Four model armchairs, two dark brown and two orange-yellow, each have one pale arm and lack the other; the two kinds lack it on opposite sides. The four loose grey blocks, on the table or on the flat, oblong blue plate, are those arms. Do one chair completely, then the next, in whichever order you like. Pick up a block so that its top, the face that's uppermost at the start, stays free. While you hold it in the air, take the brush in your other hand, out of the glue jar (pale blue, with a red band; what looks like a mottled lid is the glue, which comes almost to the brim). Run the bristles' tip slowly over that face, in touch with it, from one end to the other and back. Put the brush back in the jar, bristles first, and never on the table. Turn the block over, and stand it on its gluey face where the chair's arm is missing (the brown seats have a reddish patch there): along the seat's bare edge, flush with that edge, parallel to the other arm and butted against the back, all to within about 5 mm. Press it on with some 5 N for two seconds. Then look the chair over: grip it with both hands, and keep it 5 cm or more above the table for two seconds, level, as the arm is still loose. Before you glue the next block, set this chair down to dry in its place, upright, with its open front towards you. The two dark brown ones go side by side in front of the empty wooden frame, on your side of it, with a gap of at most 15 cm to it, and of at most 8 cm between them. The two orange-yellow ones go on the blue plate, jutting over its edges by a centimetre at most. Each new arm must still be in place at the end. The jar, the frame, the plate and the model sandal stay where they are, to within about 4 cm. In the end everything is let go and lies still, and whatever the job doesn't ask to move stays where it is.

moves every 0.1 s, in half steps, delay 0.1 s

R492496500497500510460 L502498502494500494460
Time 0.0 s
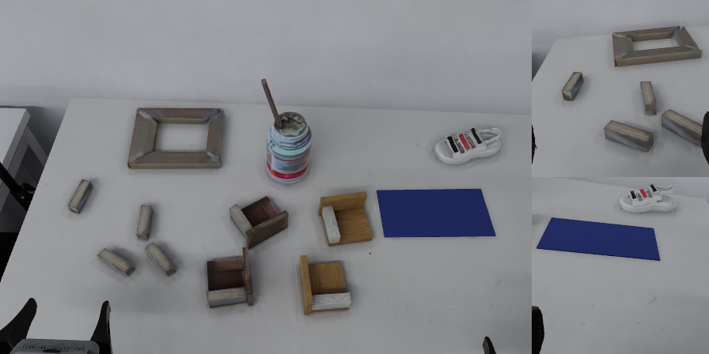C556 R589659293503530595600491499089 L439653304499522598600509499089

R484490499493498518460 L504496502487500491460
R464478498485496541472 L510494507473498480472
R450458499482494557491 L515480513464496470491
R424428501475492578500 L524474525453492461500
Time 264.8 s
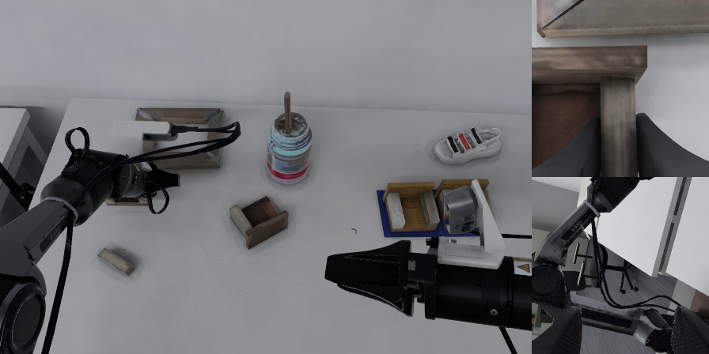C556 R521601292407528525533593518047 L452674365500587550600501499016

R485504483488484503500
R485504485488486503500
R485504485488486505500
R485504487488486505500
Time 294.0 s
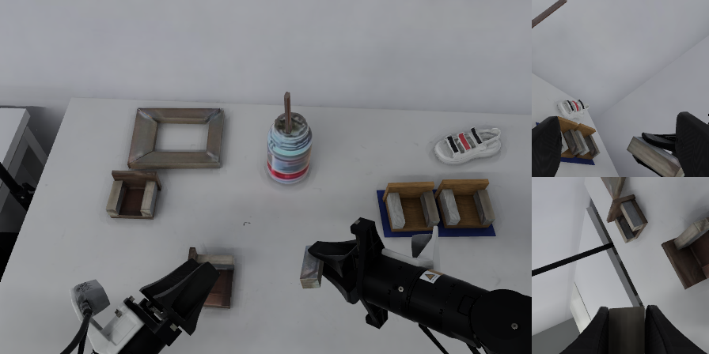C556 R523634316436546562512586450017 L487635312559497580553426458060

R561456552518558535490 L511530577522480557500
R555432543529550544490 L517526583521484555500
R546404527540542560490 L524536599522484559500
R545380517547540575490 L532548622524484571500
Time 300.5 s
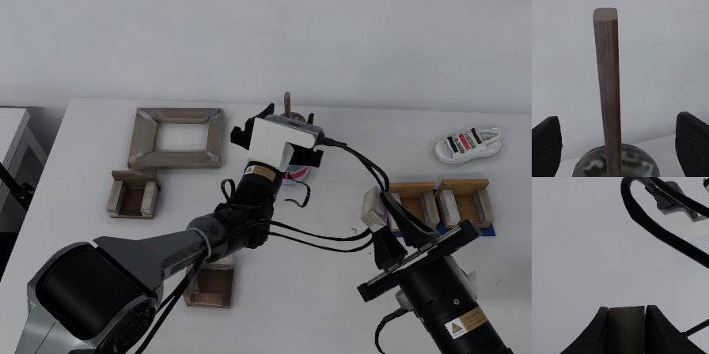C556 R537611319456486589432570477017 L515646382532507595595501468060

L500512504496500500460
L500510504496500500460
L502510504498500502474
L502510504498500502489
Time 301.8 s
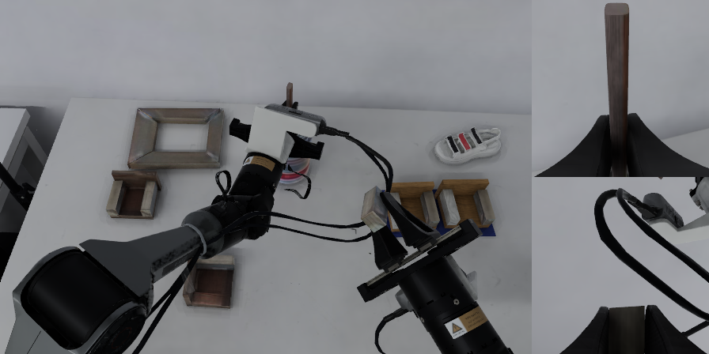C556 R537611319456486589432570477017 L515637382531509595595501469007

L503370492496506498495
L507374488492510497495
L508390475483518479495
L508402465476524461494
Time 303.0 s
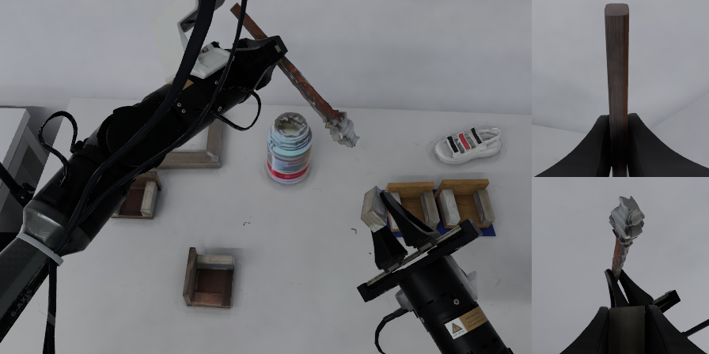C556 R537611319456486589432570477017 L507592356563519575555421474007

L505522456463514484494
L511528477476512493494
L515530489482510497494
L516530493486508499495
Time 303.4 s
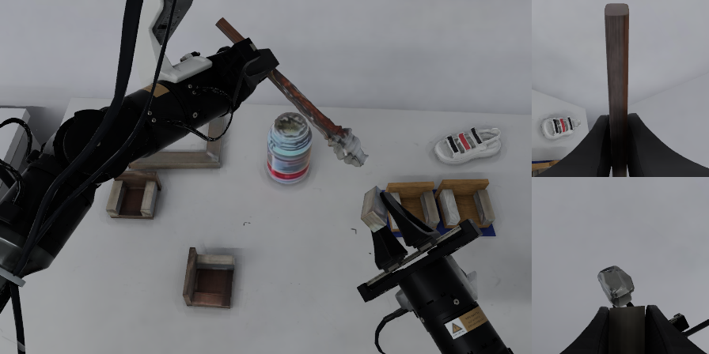C556 R537611319456486589432570477017 L506591352566522571550415480007

L516528495486508499494
L516528495486508499494
L516526495486508499494
L518526495486508499494
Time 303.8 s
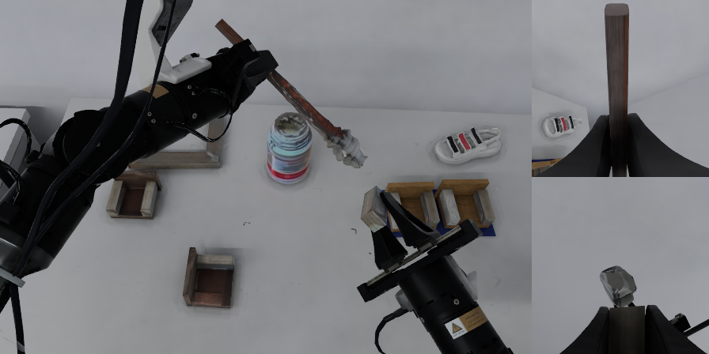C556 R537611319456486589432570477017 L506592352566523571550415481007

L518526495488508499494
L518524495488508499494
L518524495488508499494
L516524495488508499494
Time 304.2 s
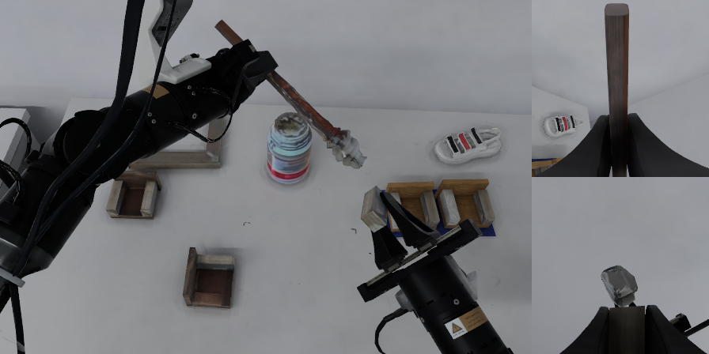C556 R537611319456486589432570477017 L506592352566523571550416481007

L516524495488508497494
L516524495488508497495
L518524495488508499494
L518524495488508499494
L518524495488508497494
L516524495488508497494
L516524495488508499494
L518522495488508499494
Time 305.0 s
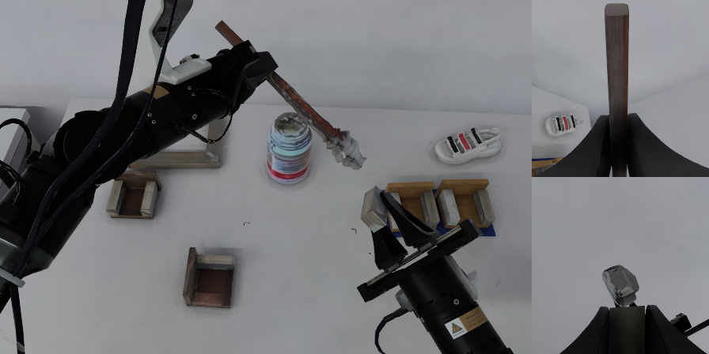C556 R537611319456486589432570477017 L506592351566523571550416481007

L518522495488508497494
L518522495488508497495
L516522495488508497494
L516522495488508497494
L518522495488508499494
L523528483486510499494
L528532468484512499494
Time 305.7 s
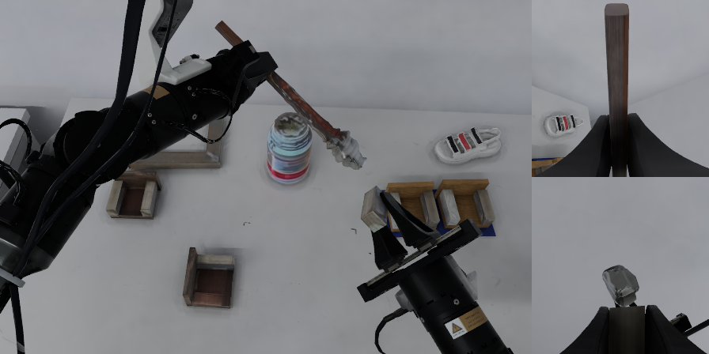C556 R537611319456486589432570477017 L506592351566523571550415481007

L532534460482514501494
L533536458482514501494
L530534464482512501494
L528534470484510501494
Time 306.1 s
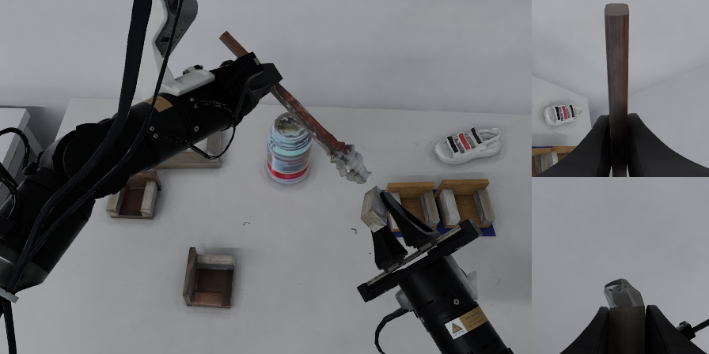C556 R537611319456486589432570477017 L507593347567525569550415482007

L528536472484508501494
L528538474484508501494
L525536476484508501494
L524536474482510503494
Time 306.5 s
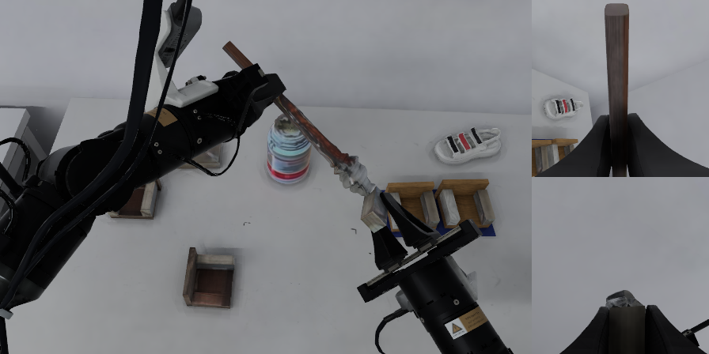C556 R537611319456486589432570477017 L508593344567526570551416482007

L524532472482510503494
L524532470482512503494
L522530469482512501494
L522530469482512501494
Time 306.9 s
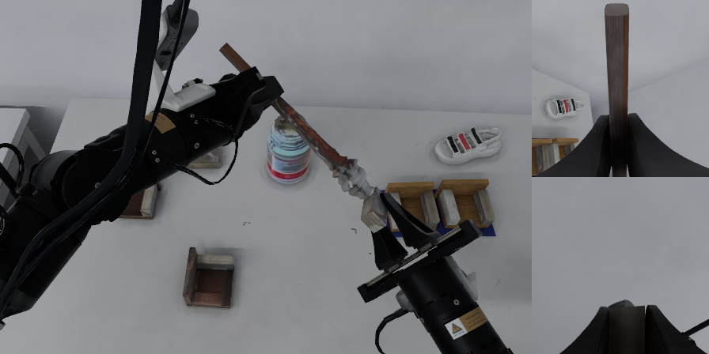C556 R537612319456487589432570477017 L507592341567526570551416482007

L522532469480510501494
L520532471480510503494
L520532471480510503494
L520532471480510503494
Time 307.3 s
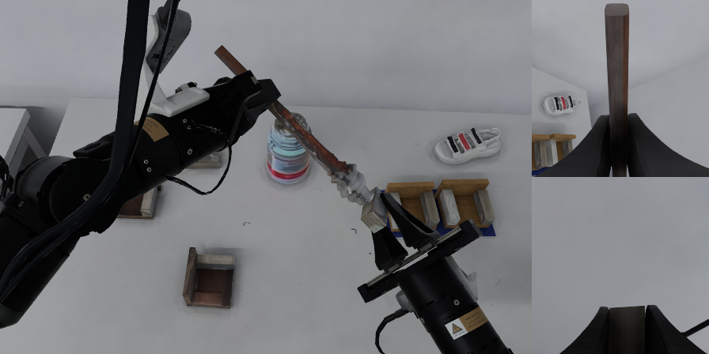C556 R537612319456487589432570477017 L506590339567526570551416482007

L522530471482510503494
L522528473482510503494
L522528473482510503494
L522526475482508503494
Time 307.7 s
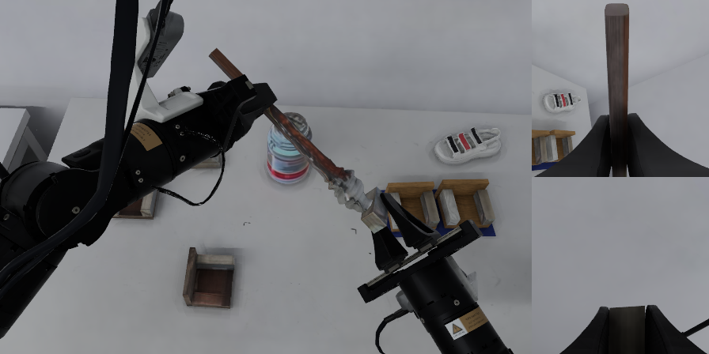C556 R537612319456487589432570477017 L505589335566526570551416483007

L523526477482508503494
L523526477482510501494
L527532488482510501494
L530536500484508501494
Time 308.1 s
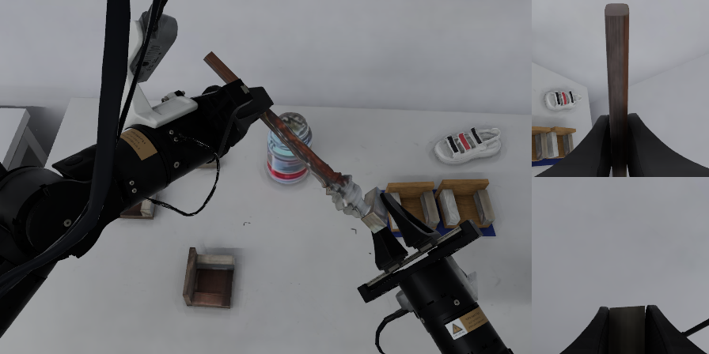C556 R537611319456486589432570477017 L504587333566527570552416483007

L533542510484508501494
L533546514484508501494
L535550518484508501494
L536554524482508501494
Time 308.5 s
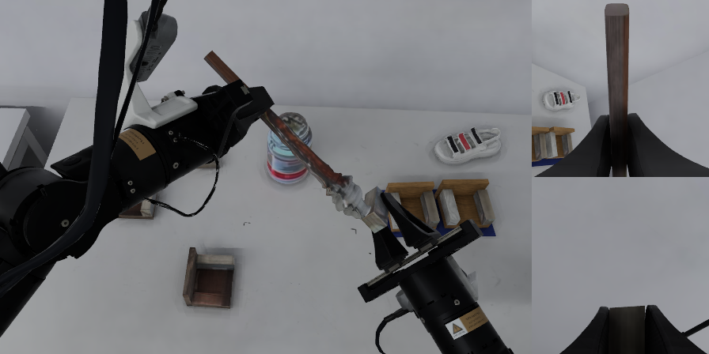C556 R537611320456486589432570477017 L505587333567526570552416481007

L536558528480508501494
R496500498 L534562530480506501494
R494500496 L534562530482506501494
R494498496 L536562530482506503494
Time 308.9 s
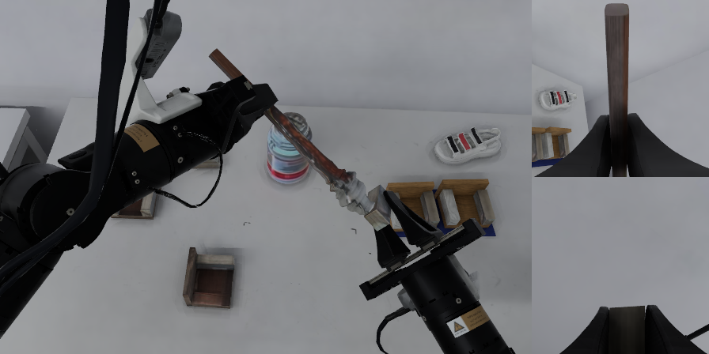C556 R538611320457486589432569477017 L506588335568525569550415482007

R494500496 L534562532482506503494
R496500498 L534564532482508503494
R496500498 L534562530484508503494
R496498498 L534558528484508505494
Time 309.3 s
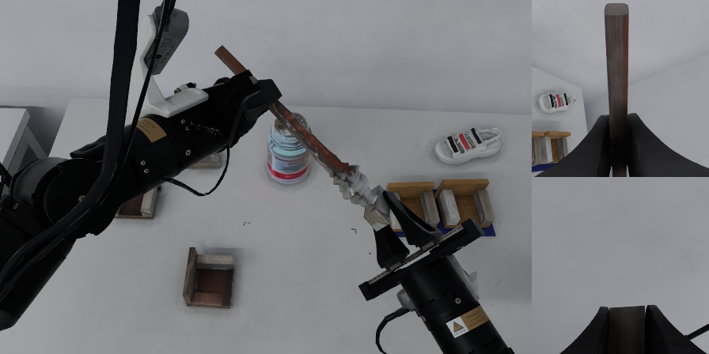C556 R537612320457487589431569477017 L507590339568525569549415482007

R496498496 L534558528484508505494
R496498496 L534556528484508503494
R496498496 L534556526486508503494
R496498496 L534554524486508503494
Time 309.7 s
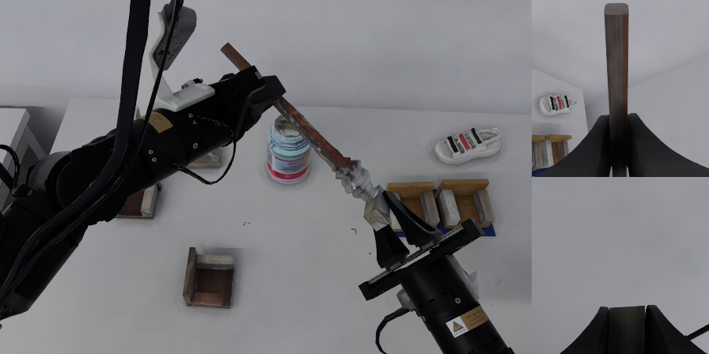C556 R537612320457487589431569477017 L508592342568525569549415482007

R496498496 L533552522486508503494
R496498496 L531552520484508503494
L519542523484510503494
L507530524484510503494
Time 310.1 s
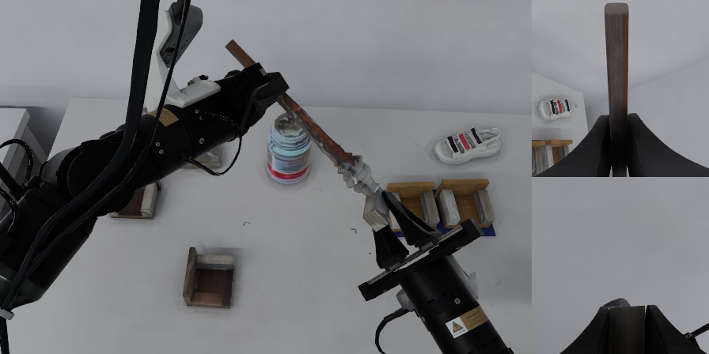C556 R537612320456487589432569477017 L509593344568524569549415482007

L496512528488508501494
L484494531492504498494
R504504502 L493498522494504496494
R504504502 L507510512490506497494
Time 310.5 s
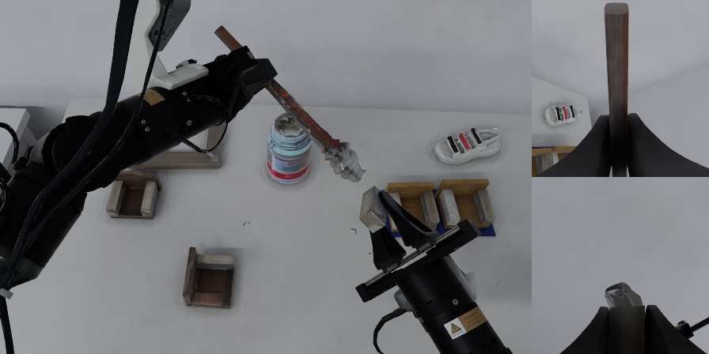C556 R536611319455486588432569477017 L505590348567525570550416481007

R504504502 L518524505488508499494
R504504502 L520526503486510499494
R506504502 L520526505486510499494
R506504502 L522526505486510499494
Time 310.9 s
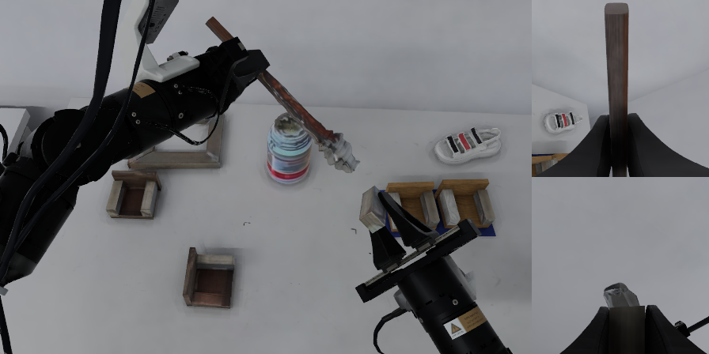C556 R536611319455486588432570477017 L504589349567524570550416481007

R504504502 L522526505488508497494
R504504502 L520528505488508497494
R504504502 L520528505488508499494
R504504502 L520528505486508497494
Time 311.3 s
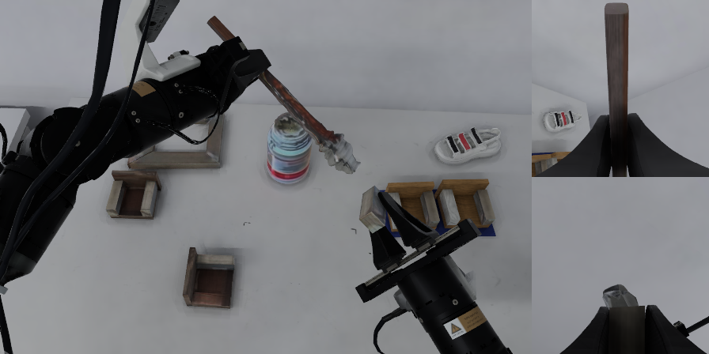C556 R536611319455486588432570477017 L504589349567524570550416480007

R504504502 L520528505486508497494
R504504502 L520530505486508497494
R504504502 L520528505486508497494
R504504502 L520530505486508497494
R504504502 L520530505486508497494
R502504500 L520530505486508497494
R502504500 L520530505486508499494
L520530505486508499494
L516524503488506499494
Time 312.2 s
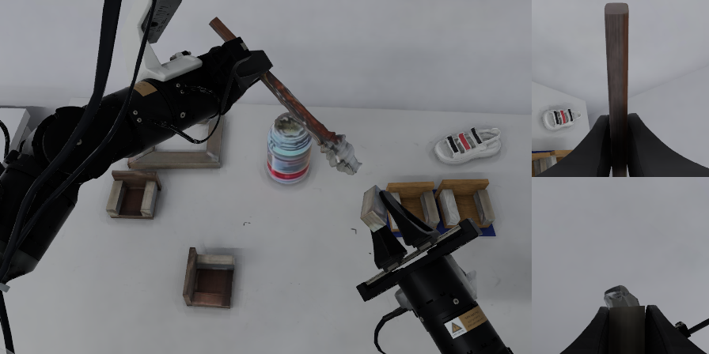C556 R536611319456486589432570477017 L505590349568525569550416481007

L514518501490506497494
L514516501490506497494
L514516501492506498494
L514516501492506498494
